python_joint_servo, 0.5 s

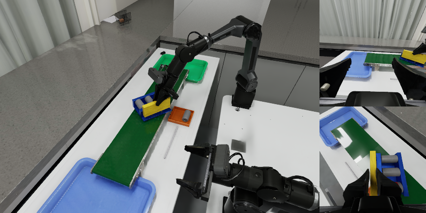R joints 36 102 -76 13 34 -20, 357 4 154, 37 43 -82, 74 -67 -2, 17. L joints -2 -1 2 -2 7 0, 178 284 197, 100 -2 -7, -2 -100 0, 100. Camera 152 588 683, 23 -70 -67, -95 -31 0
right.servo_j([0.622, 1.773, -1.318, 0.226, 0.602, -0.347])
right.gripper.move(0.017)
left.servo_j([-0.036, -0.021, 0.027, -0.037, 0.115, 0.000])
left.gripper.move(0.100)

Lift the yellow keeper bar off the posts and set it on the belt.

right.servo_j([0.620, 1.748, -1.337, 0.218, 0.629, -0.343])
right.gripper.move(0.000)
